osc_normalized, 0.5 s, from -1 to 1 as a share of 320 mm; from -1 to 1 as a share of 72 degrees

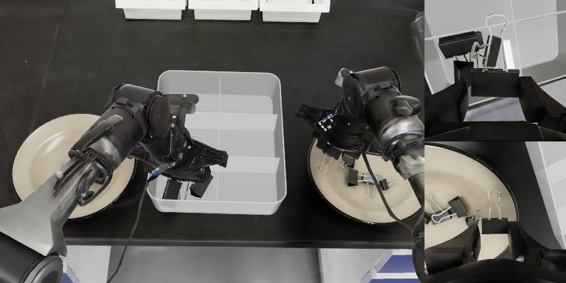R 474 -195 96, 21 0 -98, 47 88 10, 30. L 411 63 107, 11 -27 -96, -20 -95 24, 48. Camera 3 18 853, 53 1 -84, 2 -100 1

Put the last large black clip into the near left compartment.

[0.000, 0.000, 0.000, 0.000, 0.000, 0.000, 0.39, 0.000, 0.002, -0.089, 0.001, 0.001, 0.000, 0.16]
